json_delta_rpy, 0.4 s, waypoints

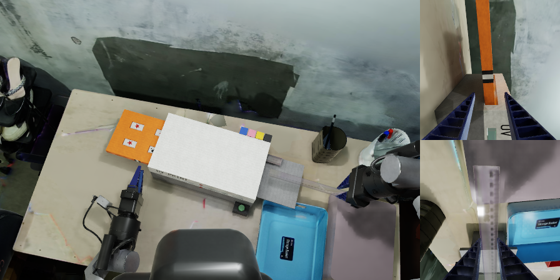R 319 -440 142, 5 19 -98, -95 30 0, 25. L 414 180 90, 99 -15 0, 0 0 100, 46. Camera 76 -23 1221, 36 -2 -93, -2 -100 2

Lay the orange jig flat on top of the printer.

{"right": {"position": {"x": 21.5, "y": 12.3, "z": 44.1}, "rotation": {"roll": 5.6, "pitch": -1.5, "yaw": 0.5}, "grip": 0.19}, "left": {"position": {"x": 24.1, "y": -2.3, "z": -0.2}, "rotation": {"roll": 0.0, "pitch": 0.1, "yaw": -0.5}, "grip": 0.43}}
